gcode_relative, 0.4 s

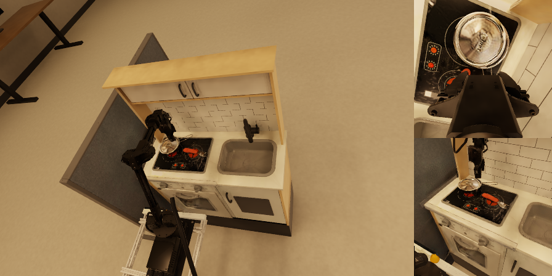R 398 89 163, 5 8 -100, 95 32 7, 45. Camera -209 -495 980, 54 38 -75, 20 -93 -32

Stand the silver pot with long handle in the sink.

G91 G1 X18.0 Y-13.3 Z-8.8 A-2.7 B1.5 C6.1 S44.4
